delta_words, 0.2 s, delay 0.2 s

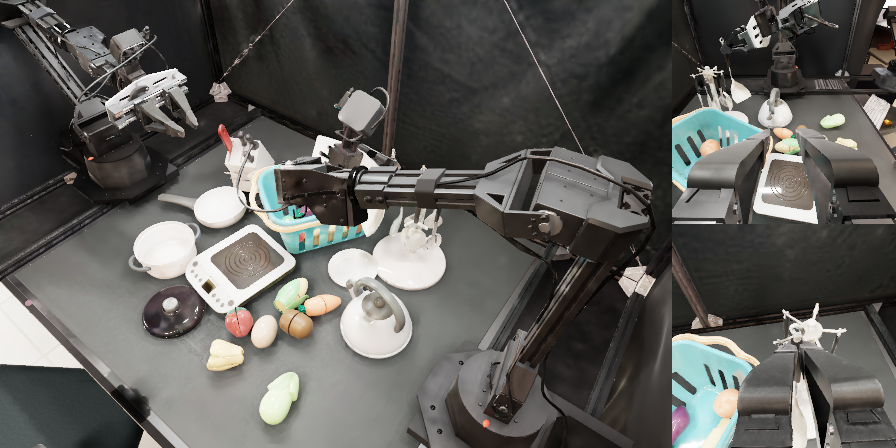R 87 456 577, 66 36 66, 71 1 -71, 8. L -255 443 660, 77 20 -60, -61 0 -79, 32. Camera 730, 0 72 70, 100 0 0

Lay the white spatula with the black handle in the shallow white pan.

R left 46 up 26 near 14 tipaway 8 ccw 15 tipright 5 close 8 L right 28 up 7 near 15 tipaway 13 cw 6 tipleft 7 close 1
